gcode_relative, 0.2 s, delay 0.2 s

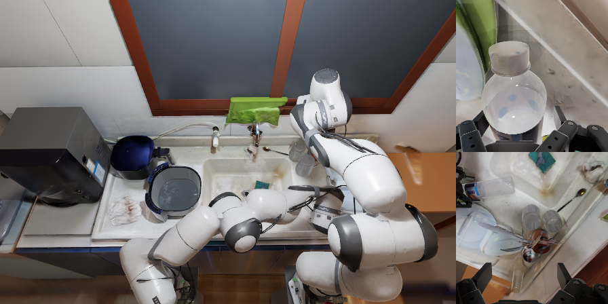R 540 -340 396, 13 -23 -96, 86 50 0, 88. L 311 -398 27, 46 7 -89, -62 74 -26, 84. Camera -124 42 1277, 54 0 -84, -1 -100 0

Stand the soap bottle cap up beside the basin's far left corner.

T1 G91 G1 X0.0 Y0.0 Z0.0 A0.0 B0.0 C0.0 S87.9
T2 G91 G1 X-0.5 Y-1.0 Z0.1
